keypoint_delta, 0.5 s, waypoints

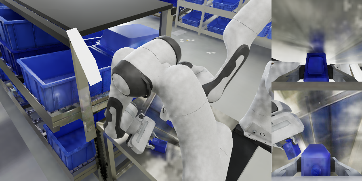R 190 700 701, -2 100 0, 72 1 70, 46. L 90 808 620, 80 50 -33, 38 0 93, 41. Camera 843, 0 61 79, 100 0 0

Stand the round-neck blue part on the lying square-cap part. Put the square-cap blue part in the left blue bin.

R443507437541501528465500471 L500505501485499461515499537
